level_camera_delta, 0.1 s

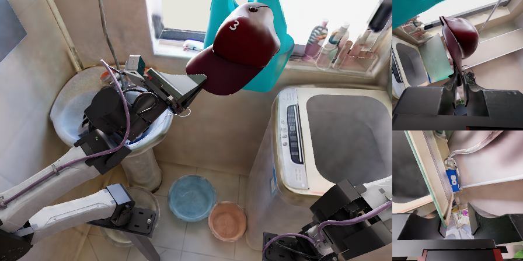R 582 441 280, 61 60 52, 79 -44 -43, 42. L 5 370 410, 70 -32 64, -12 -93 -34, 12. Camera 1288, 0 80 59, 100 0 0

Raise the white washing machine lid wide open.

R514472517509496495499 L500500500500500500488
